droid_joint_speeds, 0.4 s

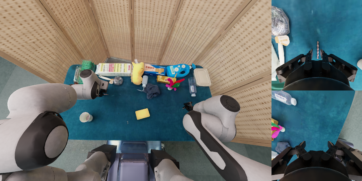R joints 4 -18 -18 -156 -9 139 18, 376 -342 171, 0 0 -100, -94 -34 0, 85. L joints 9 23 -2 -131 1 154 53, 528 319 34, 0 0 -100, -100 3 0, 30. Camera 253 2 853, 37 3 -93, 9 -100 0

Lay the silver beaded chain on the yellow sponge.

[0.00, 0.00, 0.00, 0.00, 0.00, 0.00, 0.00, 0.00, 0.00, 0.00, 0.00, 0.00, 0.00, 0.00, 0.00, 0.65]
